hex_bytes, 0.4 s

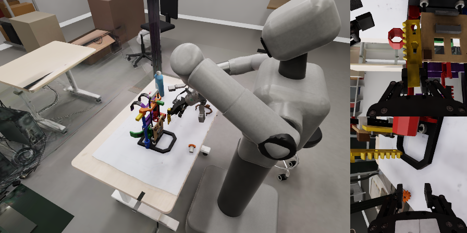R 31 740 799, -43 53 -73, 5 82 57, 32. L -21 659 735, -65 71 26, -33 4 -94, 17. Camera 844, 0 69 72, 100 0 0

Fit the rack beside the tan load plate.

7FF7FE80180A8058038617C180180A7EE7A98DCFFF
